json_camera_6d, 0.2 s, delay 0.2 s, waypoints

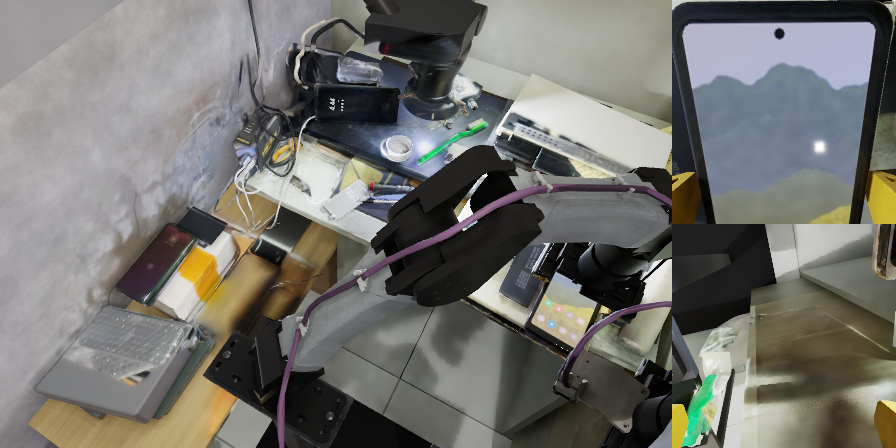R 325 240 541, 7 45 89, 63 -71 31, 93. L 355 98 703, 8 44 89, 82 48 -31, 81. Camera 868, 0 -55 -83
{"right": {"position": [0.325, 0.240, 0.541], "rotation": [-0.774, -0.540, 0.330, 0.629, -0.714, 0.308], "gripper": 0.093}, "left": {"position": [0.355, 0.098, 0.703], "rotation": [0.564, -0.760, 0.324, 0.822, 0.479, -0.308], "gripper": 0.081}}

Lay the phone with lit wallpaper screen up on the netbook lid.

{"right": {"position": [0.326, 0.239, 0.541], "rotation": [-0.779, -0.533, 0.329, 0.623, -0.714, 0.318], "gripper": 0.093}, "left": {"position": [0.371, 0.101, 0.708], "rotation": [0.534, -0.797, 0.284, 0.839, 0.456, -0.297], "gripper": 0.071}}
